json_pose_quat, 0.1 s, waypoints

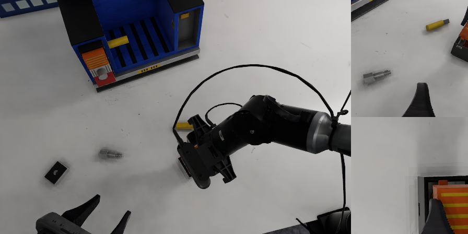R 217 -11 82, 2 38 -93, 95 28 14, 46. L 145 172 163, 64 -55 -53, -65 -76 0, 57. Camera 91 66 683, 36 -9 -93, -24 -97 0
{"right": {"position": [0.217, -0.011, 0.082], "rotation": [0.103, -0.576, -0.794, -0.162], "gripper": 0.046}, "left": {"position": [0.145, 0.172, 0.163], "rotation": [0.169, 0.822, -0.303, 0.452], "gripper": 0.057}}

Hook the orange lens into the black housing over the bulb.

{"right": {"position": [0.218, -0.013, 0.073], "rotation": [0.095, -0.578, -0.796, -0.155], "gripper": 0.034}, "left": {"rotation": [0.168, 0.820, -0.305, 0.454], "gripper": 0.058}}
